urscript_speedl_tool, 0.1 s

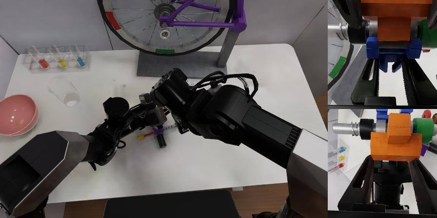R 27 489 238, -20 81 55, 38 58 -72, 43. L 22 547 279, 83 14 54, 37 57 -73, 30. Camera 696, 0 91 42, 100 0 0

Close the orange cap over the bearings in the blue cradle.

speedl(in_tool([0.008, 0.004, -0.005, -0.03, 0.00, -0.02]), a=5) # right
rq_move(255) # right
speedl(in_tool([0.000, 0.000, 0.000, 0.00, 0.00, 0.00]), a=5) # left
rq_move(255) # left
